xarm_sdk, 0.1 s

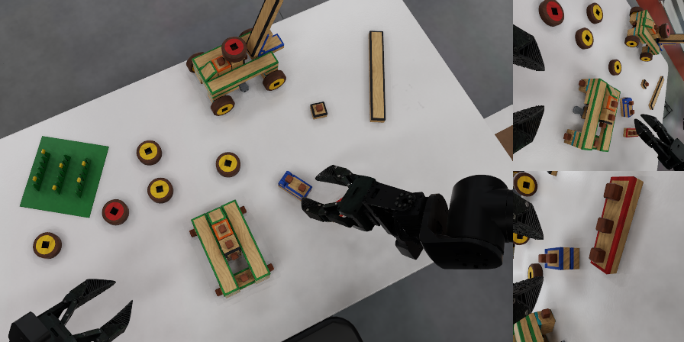R 421 -220 63, 62 35 -70, -50 87 0, 47. L 381 179 113, 28 -77 -57, -94 -34 0, 44. Camera 221 -8 1004, 28 -13 -95, -43 -90 0
right.set_servo_cartesian([421.2, -220.0, 63.1, -179.8, 45.3, -149.8])
right.set_gripper_position(420)
left.set_servo_cartesian([381.2, 178.7, 112.8, -179.6, -55.0, -70.3])
left.set_gripper_position(397)

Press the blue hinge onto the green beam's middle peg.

right.set_servo_cartesian([421.4, -220.2, 63.1, -179.8, 45.3, -149.9])
right.set_gripper_position(427)
left.set_servo_cartesian([381.2, 178.8, 112.7, -179.7, -55.0, -70.3])
left.set_gripper_position(409)
